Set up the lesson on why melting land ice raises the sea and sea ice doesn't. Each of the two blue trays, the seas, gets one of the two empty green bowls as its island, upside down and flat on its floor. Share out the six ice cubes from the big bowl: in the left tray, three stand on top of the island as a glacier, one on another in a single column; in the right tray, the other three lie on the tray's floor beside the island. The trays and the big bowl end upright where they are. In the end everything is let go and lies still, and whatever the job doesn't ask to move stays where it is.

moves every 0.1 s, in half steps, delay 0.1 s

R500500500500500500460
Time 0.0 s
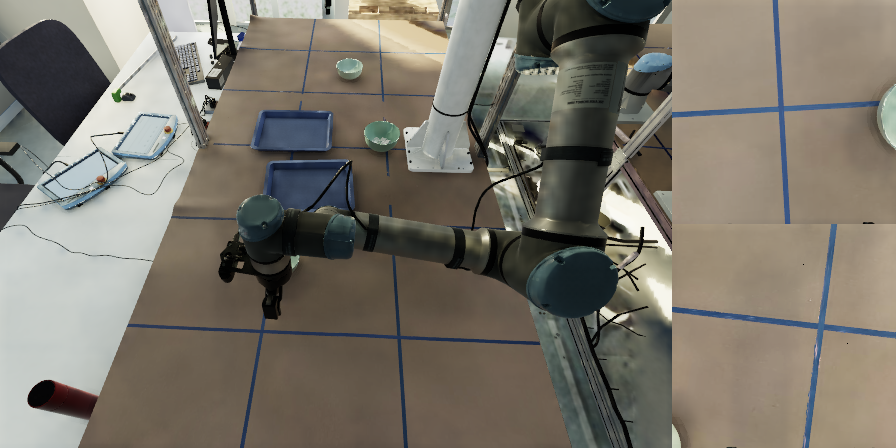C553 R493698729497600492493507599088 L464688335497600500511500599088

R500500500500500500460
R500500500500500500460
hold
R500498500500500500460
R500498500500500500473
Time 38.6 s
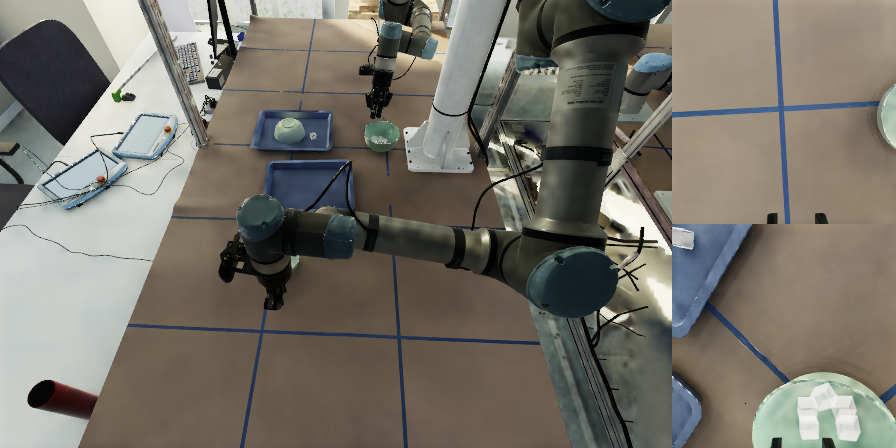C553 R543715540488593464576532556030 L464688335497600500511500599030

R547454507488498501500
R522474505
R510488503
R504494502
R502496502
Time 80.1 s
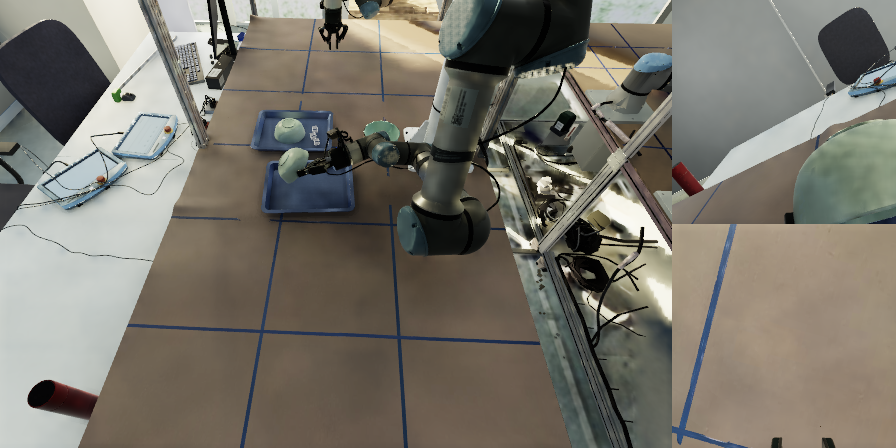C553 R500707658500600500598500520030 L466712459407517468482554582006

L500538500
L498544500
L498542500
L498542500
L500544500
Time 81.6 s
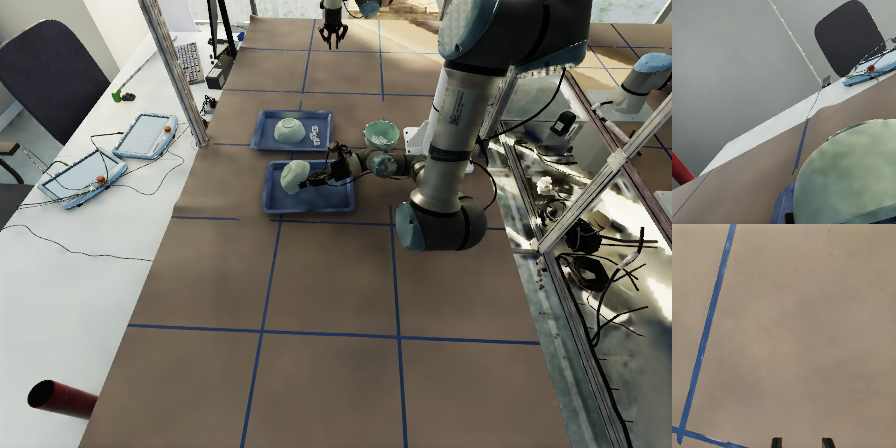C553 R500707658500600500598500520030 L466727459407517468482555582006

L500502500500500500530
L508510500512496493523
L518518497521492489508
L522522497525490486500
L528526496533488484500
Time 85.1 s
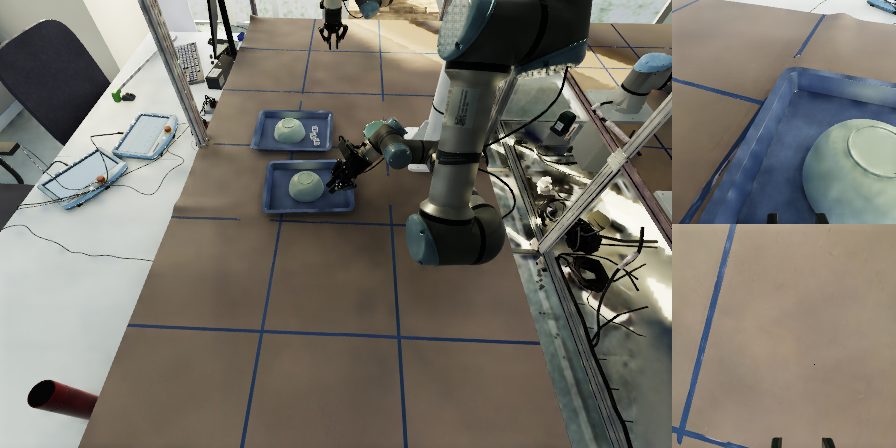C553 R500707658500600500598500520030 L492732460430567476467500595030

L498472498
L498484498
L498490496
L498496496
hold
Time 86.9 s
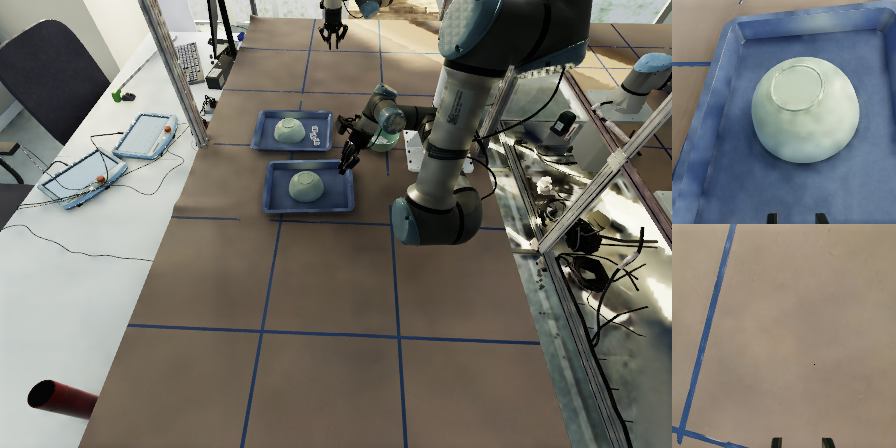C553 R500707658500600500598500520030 L504727480457586473489525596030

L595430614492534436500
L567448576495524458500
L541466546498514474500
L521480523499508486500
L511490511500504494500
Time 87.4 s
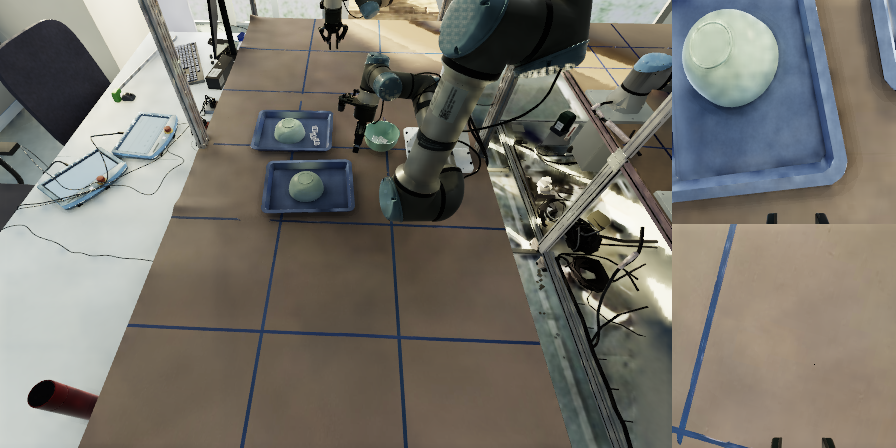C553 R500707658500600500598500520030 L518719496481595474514529595030

L504494506
L502496504
hold
hold
hold
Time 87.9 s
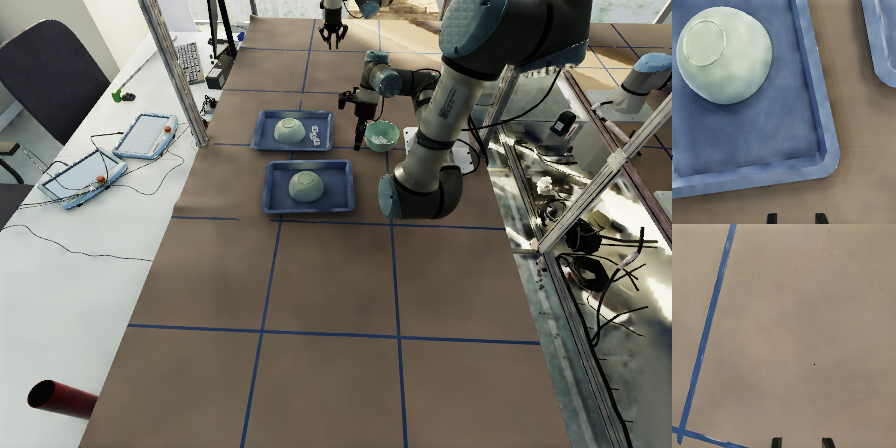C553 R500707658500600500598500520030 L518718497482595474516529594030

L506504508500502496500
L524516529501510482500
L548530559502520464500
L574542596505532444500
L596542628510542427500
L612534655517550415500
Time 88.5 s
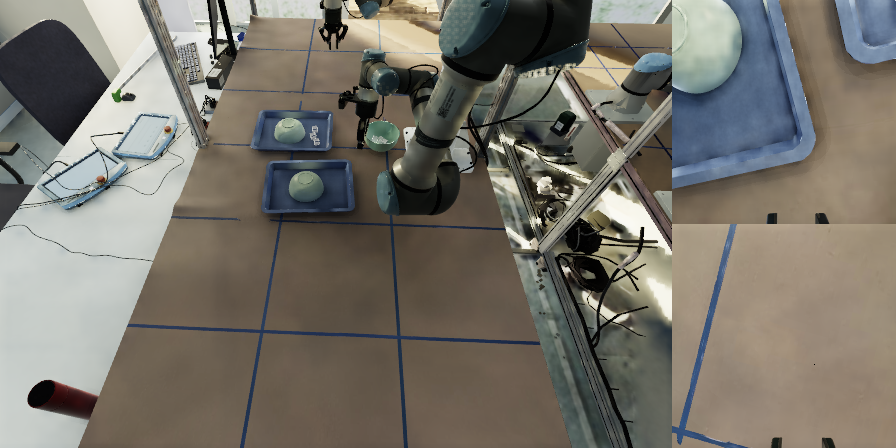C553 R500707658500600500598500520030 L524721503493597475526526593030

L619520669525552410500
L615502669529550414500
L600488654531544424500
L574484622526534442500
L547486583520522463500
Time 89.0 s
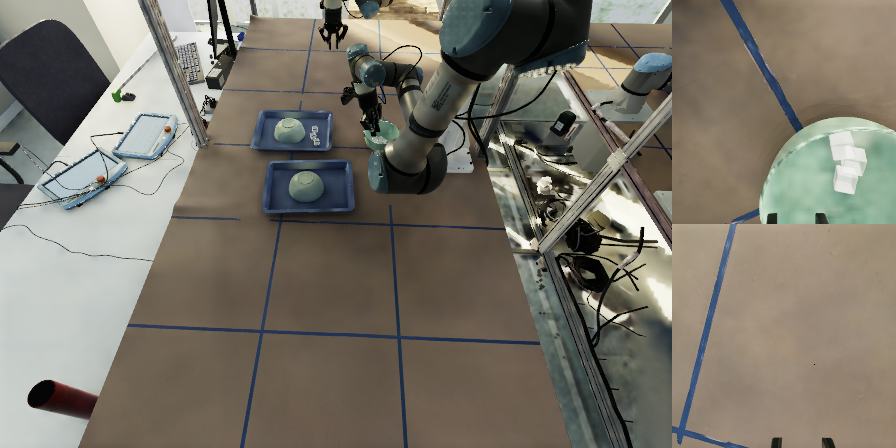C553 R500707658500600500598500520030 L541724527530594483555498584030

L525490549513512479500
L512494525507506490500
L505498512504502496500
L500500504
hold
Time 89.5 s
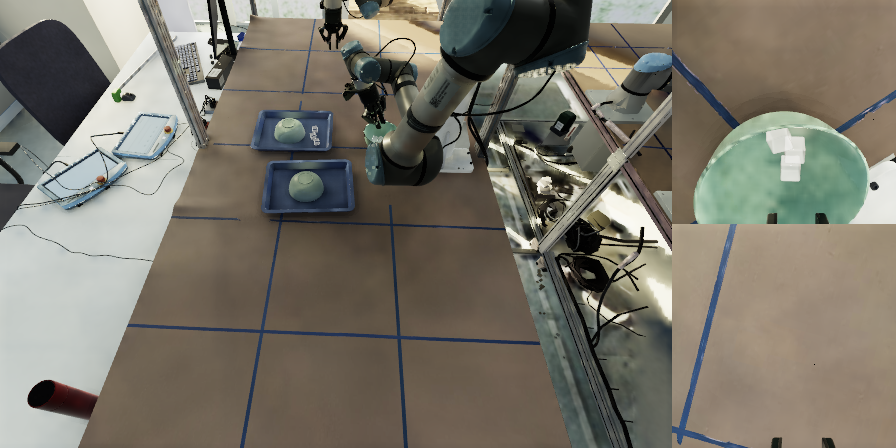C553 R500707658500600500598500520030 L545722535540591487560485579030

hold
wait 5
L508528498502502502500
L524576495506504508500
L532598492511506511500
L534588494511504509500
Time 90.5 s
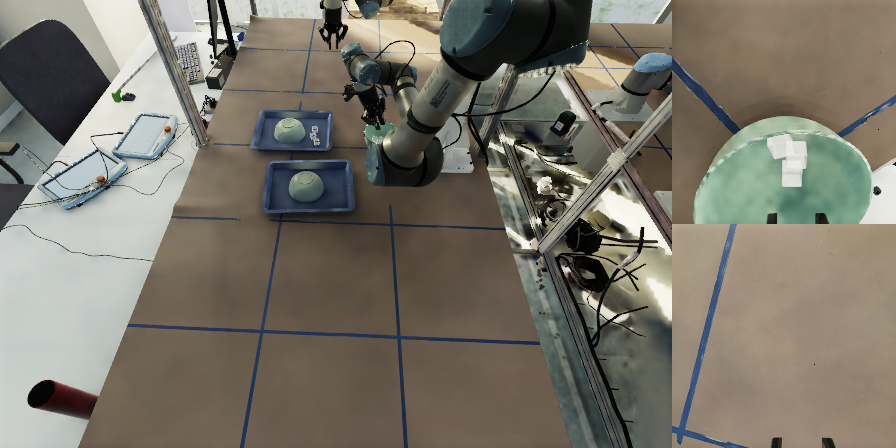C553 R500707658500600500598500520030 L546725535539591488560485578030

L526562496508504507500
L518536497
L512518499
L508510500
L506504502
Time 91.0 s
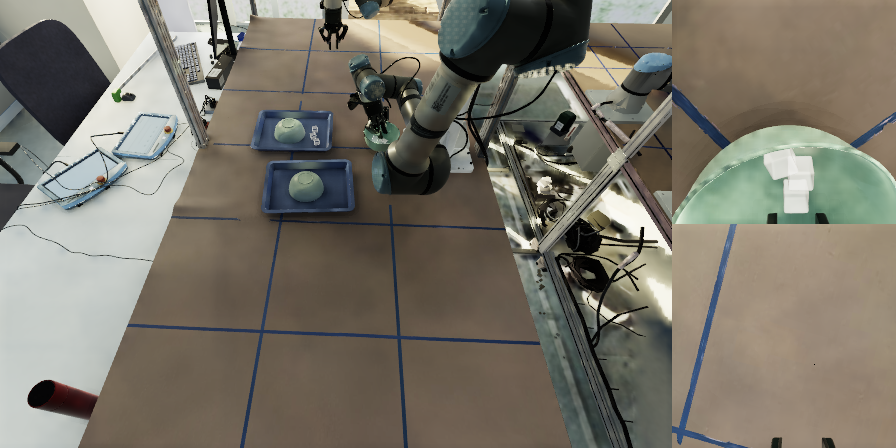C553 R500707658500600500598500520030 L549734534535593491562484577030

L504502502
hold
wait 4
L502504498498500498500
L508508498498500496500
L512520497
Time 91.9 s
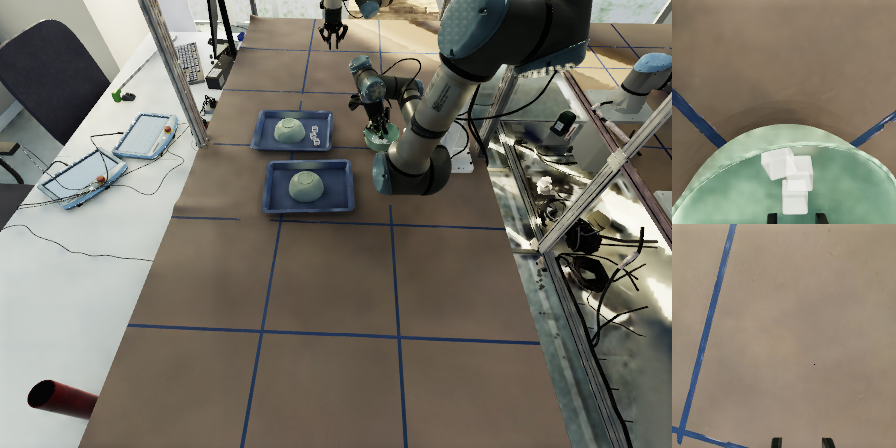C553 R500707658500600500598500520030 L549735534536593491562484577030

L516528497
L518536499
L514530497
L512530497
L510526495
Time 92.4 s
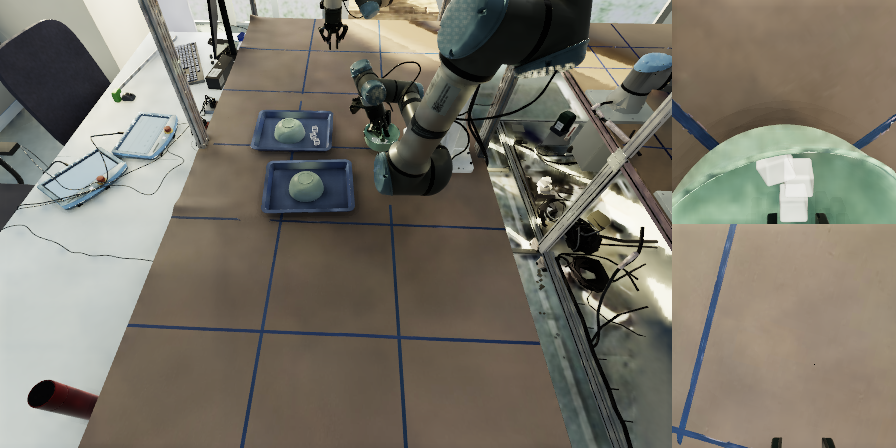C553 R500707658500600500598500520030 L551738534537592490562483577030

L508524496
L508524496
L508522498
L508522498
L508518498
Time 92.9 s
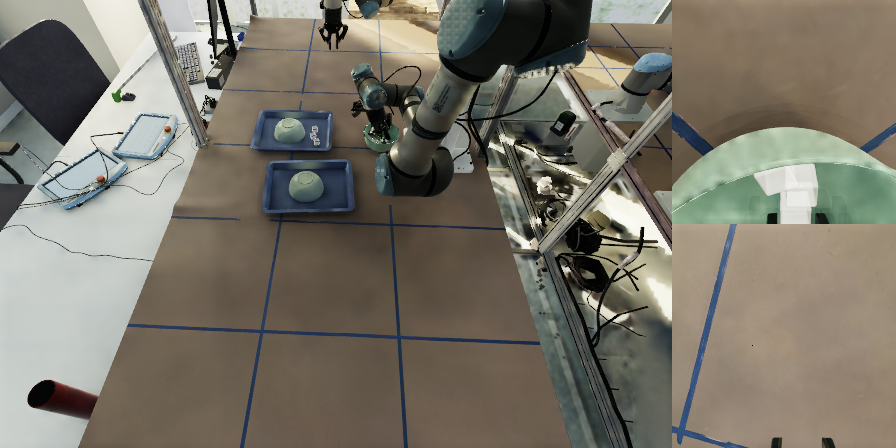C553 R500707658500600500598500520030 L553742533537592490562483577030

L506514498
L500510500
L494508504
L494506504
L494502504
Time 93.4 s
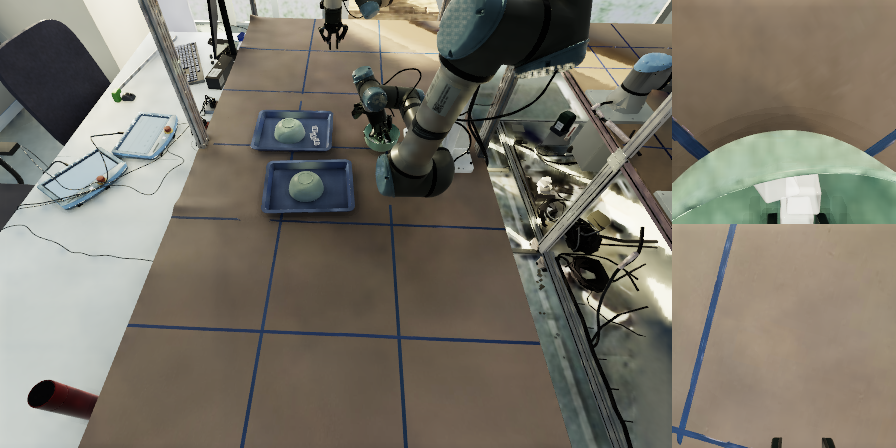C553 R500707658500600500598500520030 L553744533537592490562484577030

L496500504502500500470
L496500502502498500470
L496500502502498500470
L496500500
L492490500500500500478
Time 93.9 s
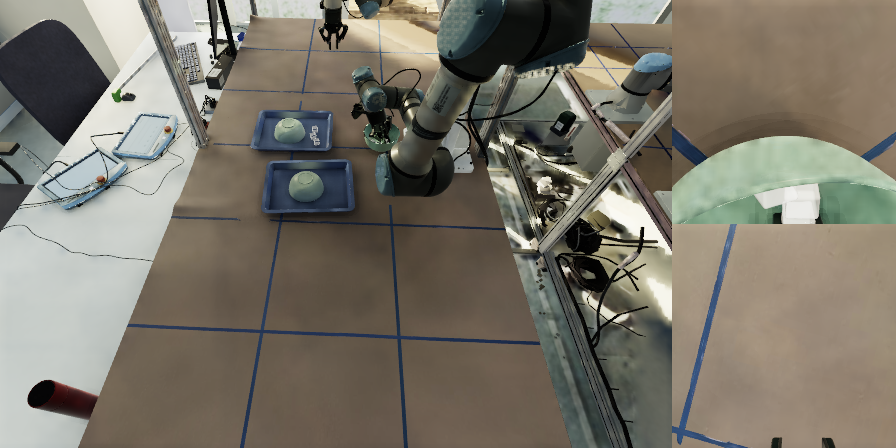C553 R500707658500600500598500520030 L553744534537592491562483577022

L488478501500500500478
L484468503500500500478
L484458505
L484452503
L484452499
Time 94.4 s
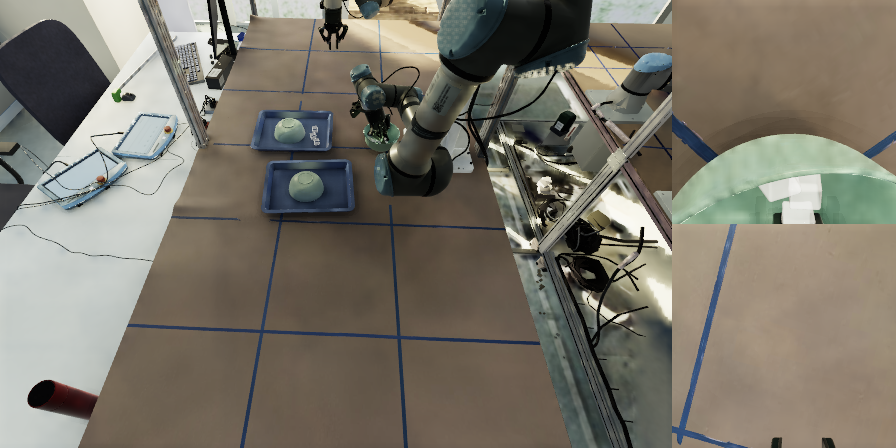C553 R500707658500600500598500520030 L551742533537592491561483577022

L484450495
L484450493
L483450491
L483450491
L485452491
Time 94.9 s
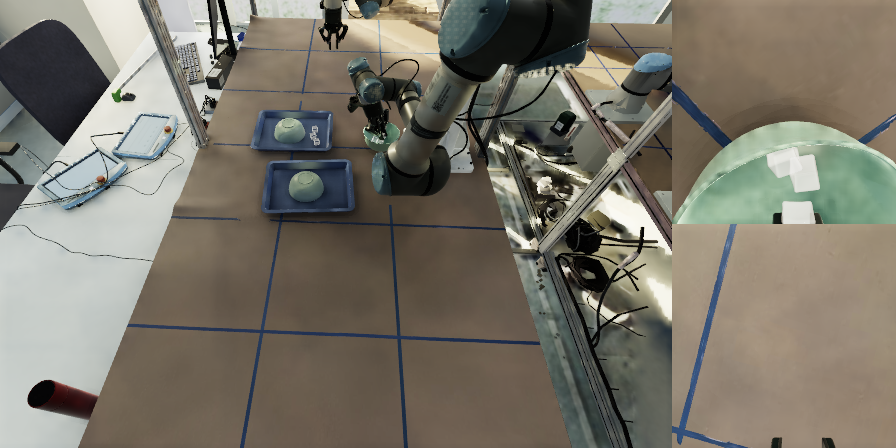C553 R500707658500600500598500520030 L549735533537592491561483577022

L485452489
L485452489
L485452489
L483452489
L483452489
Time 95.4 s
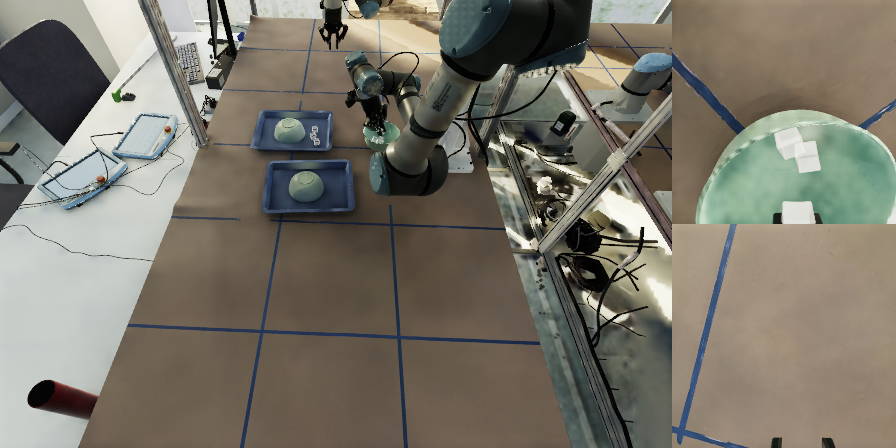C553 R500707658500600500598500520030 L546728531537592491561483577022

L483452489
L483450489
L490462493
L494472496
L496482498
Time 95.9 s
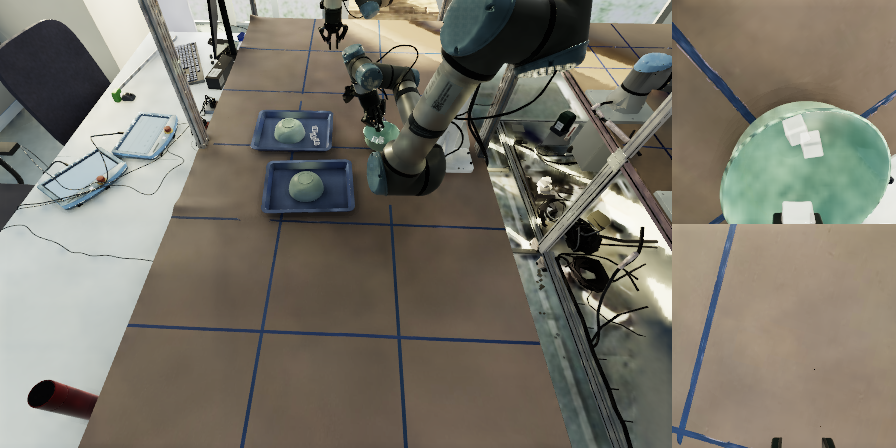C553 R500707658500600500598500520030 L544721529537592491561483577022

L498490500
L500492502
L500496502
hold
hold
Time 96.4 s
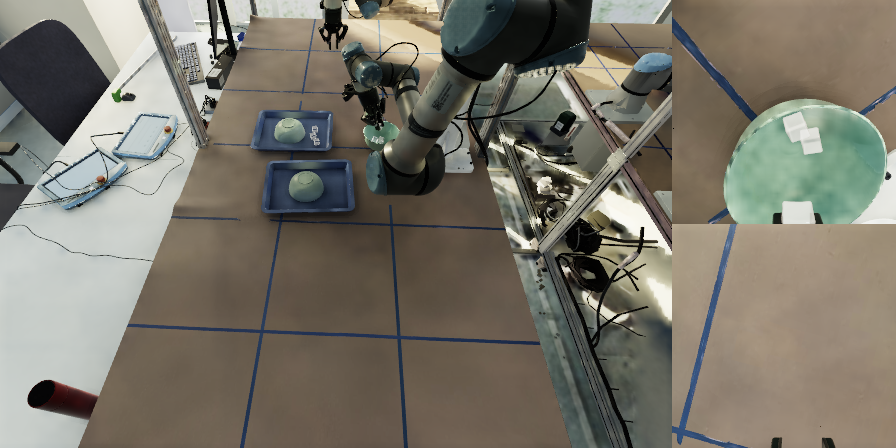C553 R500707658500600500598500520030 L544720529537592491562483577022

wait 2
L465508482498496504490
L372524432495484512490
L250536353491468523490
L267536358491470521490
L314526383495476516490
L261520326493468522490
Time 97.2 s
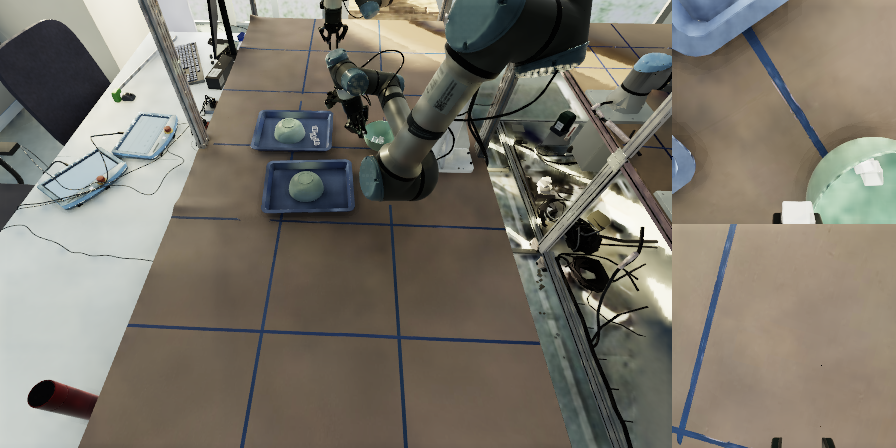C553 R500707658500600500598500520030 L523722518532595492556489582022

L315512361495474516490
L244504287493462524490
L301500326495470518490
L351500365497476514490
L338492336497474516490
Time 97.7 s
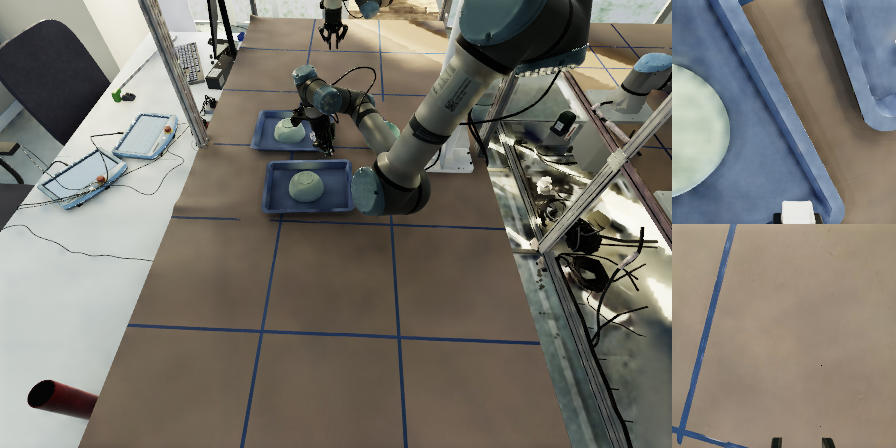C553 R500707658500600500598500520030 L491724494523597493543496590022

L356488343497476514490
L384490369497480512490
L420492407496486508490
L457496445498492504490
L478500471
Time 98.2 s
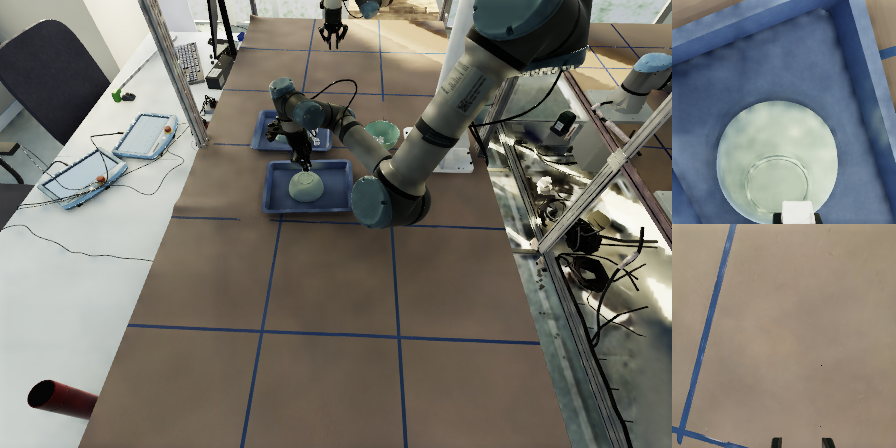C553 R500707658500600500598500520030 L472722475517598494534500594022

L489502485
L495502490
L498502494
L500502496
hold
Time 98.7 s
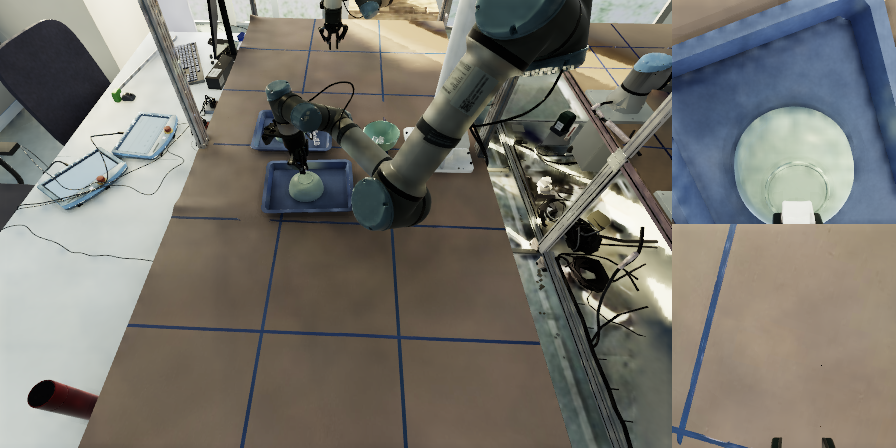C553 R500707658500600500598500520030 L470722472516598494532500595022

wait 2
L504512504
L506522506
L508534507
L508532507
L508532505
